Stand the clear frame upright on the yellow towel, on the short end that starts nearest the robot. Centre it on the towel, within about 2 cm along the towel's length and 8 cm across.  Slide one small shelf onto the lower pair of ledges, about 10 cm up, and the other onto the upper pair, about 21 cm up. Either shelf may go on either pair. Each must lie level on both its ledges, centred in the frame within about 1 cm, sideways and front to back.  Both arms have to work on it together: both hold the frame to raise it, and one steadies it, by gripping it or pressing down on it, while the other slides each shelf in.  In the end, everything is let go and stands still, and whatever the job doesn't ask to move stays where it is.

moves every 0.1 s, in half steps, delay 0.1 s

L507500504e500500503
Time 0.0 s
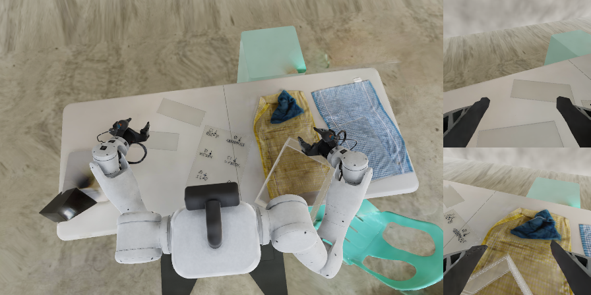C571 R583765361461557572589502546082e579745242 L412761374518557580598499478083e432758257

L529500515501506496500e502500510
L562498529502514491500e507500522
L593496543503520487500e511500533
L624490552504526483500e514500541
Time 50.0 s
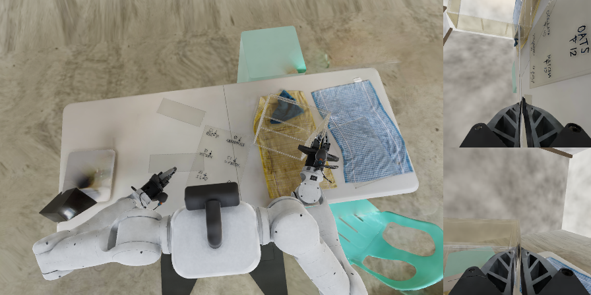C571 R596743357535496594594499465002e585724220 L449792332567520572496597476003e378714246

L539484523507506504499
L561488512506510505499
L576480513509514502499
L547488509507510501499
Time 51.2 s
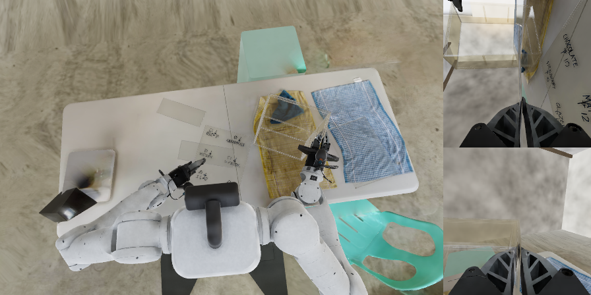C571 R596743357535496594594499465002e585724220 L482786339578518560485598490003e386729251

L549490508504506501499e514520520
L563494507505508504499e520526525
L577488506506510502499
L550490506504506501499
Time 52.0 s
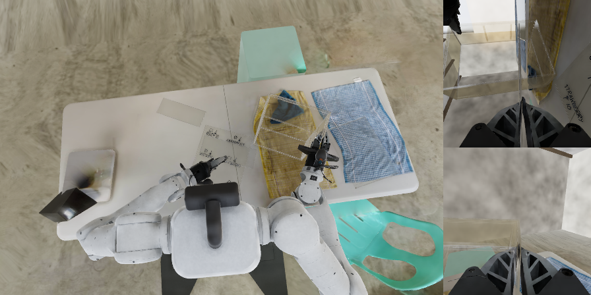C571 R596743357535496594594499465002e585724220 L505784340583517552481598498003e395740257

L549496505504506501499
L563500504505508504499
L577494503506510502499
L550494503504506501499
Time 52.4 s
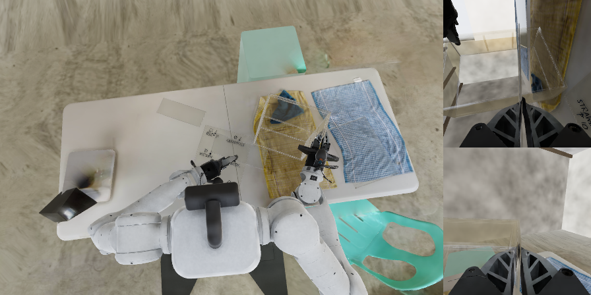C571 R596743357535496594594499465002e585724220 L517783341586517548480598502003e401745262

L550498503503506503499e524512531
L564502502505510504499e534516537
L578494501507512504499
L550496503506506502499
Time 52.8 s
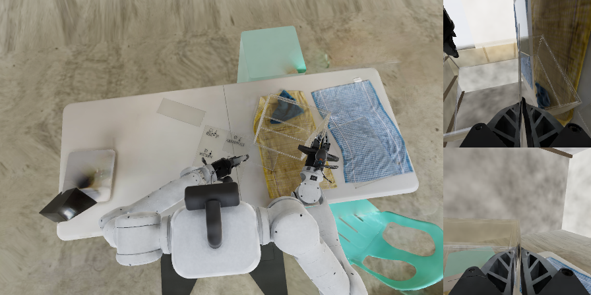C571 R596743357535496594594499465002e585724220 L528783341588518544478597506003e408749267

L549496495
L562502490
L572498483
L550498491
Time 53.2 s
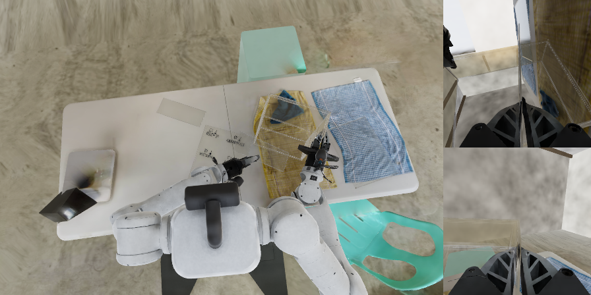C571 R596743357535496594594499465002e585724220 L540783340589517543477597508003e415752270

L539498491
L538500493e524506515
L538500490e522504514
L531500492
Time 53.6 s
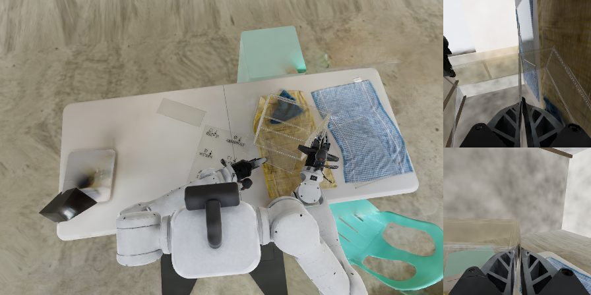C571 R596743357535496594594499465002e585724220 L548783338589517543477597508003e421754272

L524500494
L520500496
L517500496
L517500496
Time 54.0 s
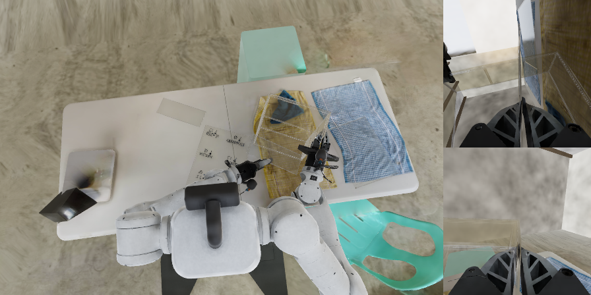C571 R596743357535497594594499465002e585724220 L552783337589517543478597508003e424755272

L514502496
L514502496
L514502496
L510500498
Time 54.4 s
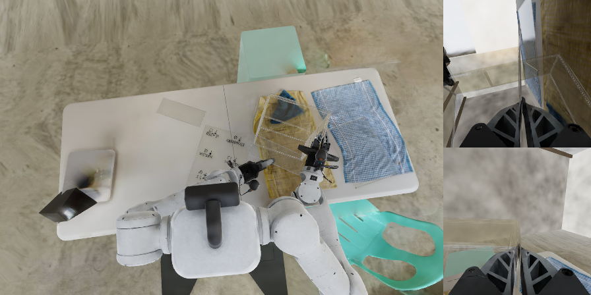C571 R596743357535497594594499465002e585724220 L554783336589517543478597508003e426755273

L504502498
hold
hold
L506500502
L510498503500498500499
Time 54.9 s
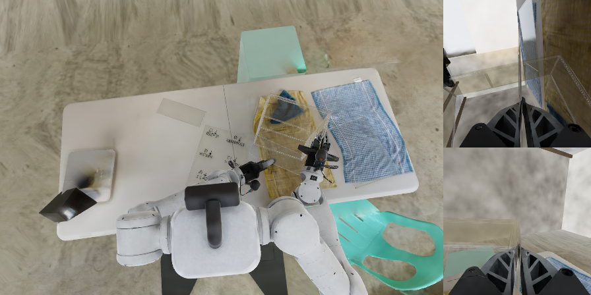C571 R596743357535497594594499465002e585724220 L555783336589517543477597508003e427756273

L514496517
L515498529
L516498546
L517496554
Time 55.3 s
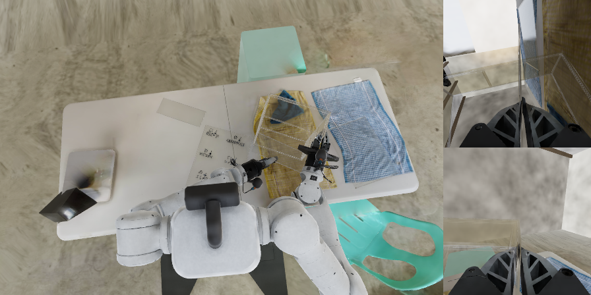C571 R596743357535497594594499465002e585724220 L558783340588517543477597507003e430756275

L522494564
L525494569
L527492570
L525492566
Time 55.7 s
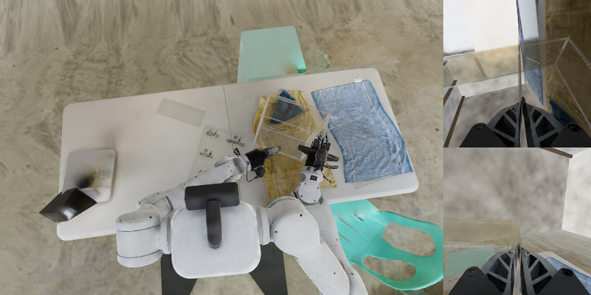C571 R596743357535497594594499465002e585724220 L562783352588518543477597507003e437755282

L516494543
L511508530498500490499
L509522526494500482499
L506528529493498486499
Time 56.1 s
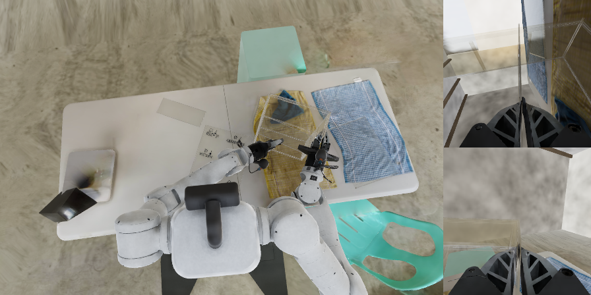C571 R596743357535497594594499465002e585724220 L565784360589513543482598507003e444753287

L506514518497500492499e520492517
L503510508497500492499
L503516503498500490499
L503518500495500490499
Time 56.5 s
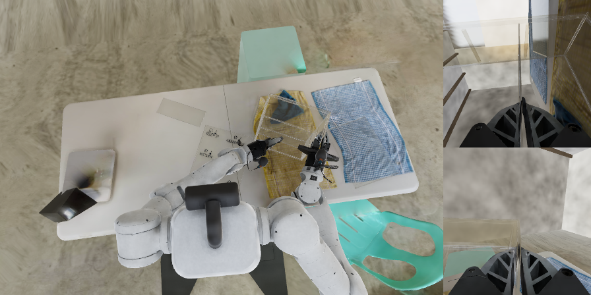C571 R596743357535497594594499465002e585724220 L565788363590507543490599504003e449752289

L503516500497500492499
L503512500497500492499
L503512500497500495499
L502508501498500493499
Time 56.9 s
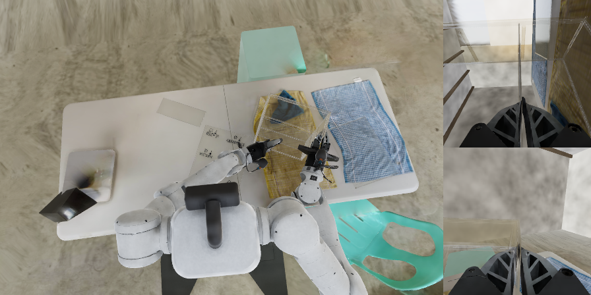C571 R596743357535497594594499465002e585724220 L566791362590503543496600501003e453751289

L500508503497500492499
L502506504
L502498504
L502494504
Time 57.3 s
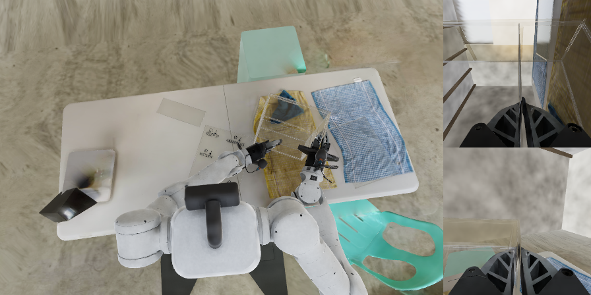C571 R596743357535497594594499465002e585724220 L566793362590501543500600499003e456751290

L500496503
hold
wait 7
L500498500500500500540
L500500500500500500540
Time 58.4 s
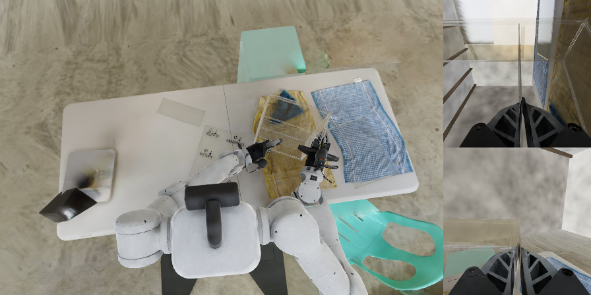C571 R596743357535497594594499465002e585724220 L566793363590500543500600499008e455751290

L490500494502500501540
L479502490502500501540
L462508480499500502536
L451508474499500502520
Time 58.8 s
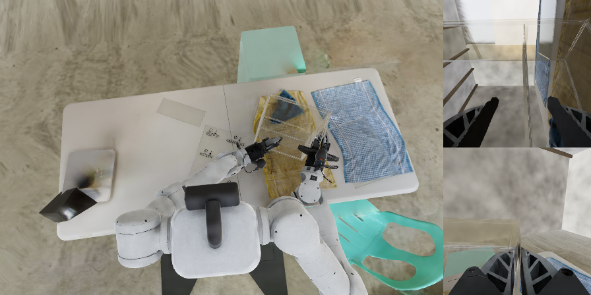C571 R596743357535497594594499465002e585724220 L563791362590499543501600500069e451752288

L438508471499500502506
L432508468
L432510468
L432510468493492496500
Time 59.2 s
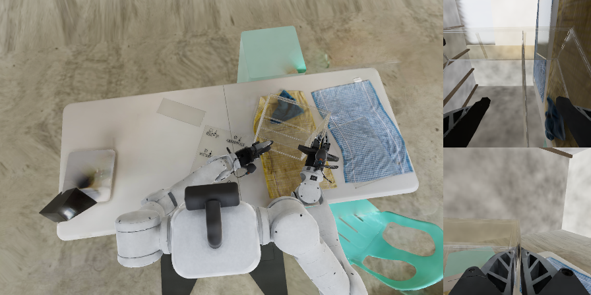C571 R596743357535497594594499465002e585724220 L552791356591499542501600500082e439754283

L431508470484486491500
L456510475487490494500e459502468
L453508484485486493500e464500469
L444500486479482487500
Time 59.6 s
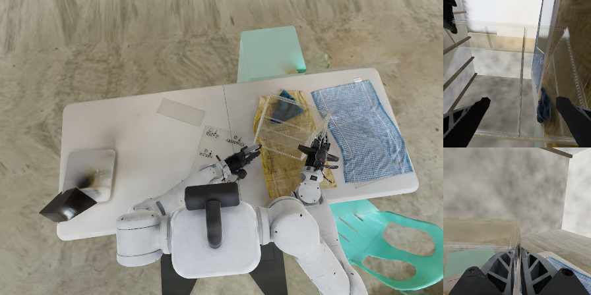C571 R596743357535497594594499465002e585724220 L540792352586498550507599492082e429755274

L433506489475478483500
L430508498475476483500
L434504506475476486500
L434502512475478486500
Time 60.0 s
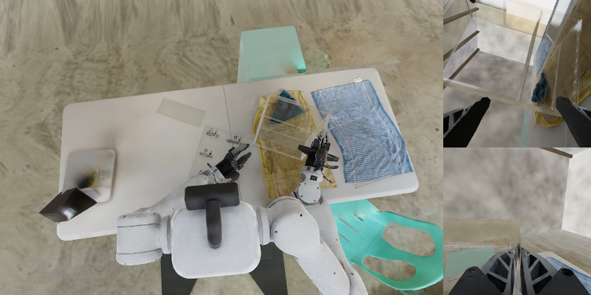C571 R596743357535497594594499465002e585724220 L527791353577498564521595477082e422756265

L436500513475478483500
L434504515475478483500
L439506519476478485500e480494477
L439508524475478486500e483494483
